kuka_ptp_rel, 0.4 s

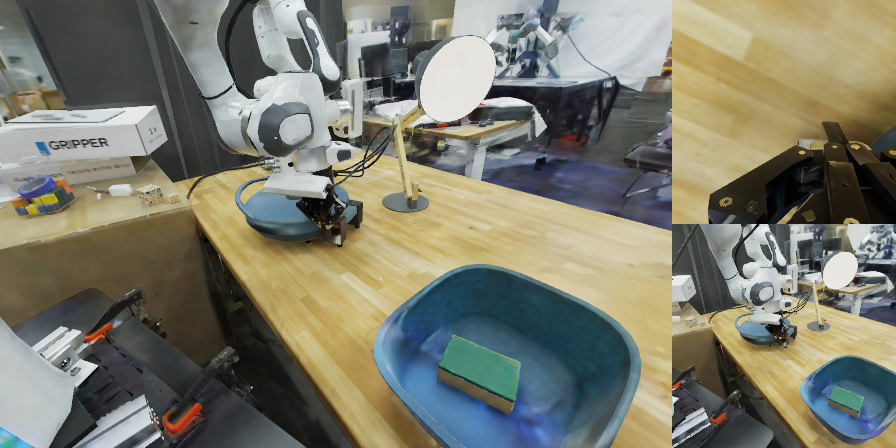R joints 3 31 -6 -128 4 165 -13, 554 -43 66, 8 -4 -100, -10 99 -5, 0. Camera 65 -417 423, 72 51 -48, 55 -84 -6

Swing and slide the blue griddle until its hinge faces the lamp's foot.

PTP_REL {A1 0.64, A2 -0.05, A3 -0.53, A4 -0.12, A5 2.13, A6 0.18, A7 -1.49}
GRIP(0.4)
